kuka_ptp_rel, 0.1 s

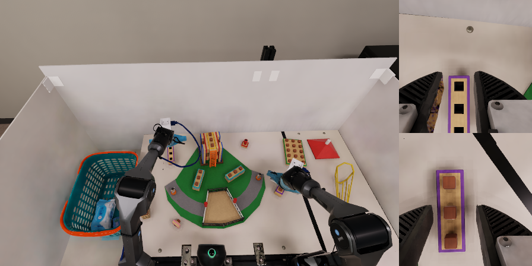R joints 8 88 -44 -26 37 65, 307 -299 40, 30 -23 -93, -58 -81 1, 49. L joints -12 118 -95 13 43 -24, 523 218 84, 50 5 -86, 10 -99 0, 33. Camera -80 70 905, 63 0 -78, -2 -100 -1

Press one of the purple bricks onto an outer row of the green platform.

R: PTP_REL {A1 0.03, A2 0.30, A3 0.22, A4 -0.36, A5 -0.45, A6 0.47}
R: GRIP(50.0)
L: GRIP(33.9)
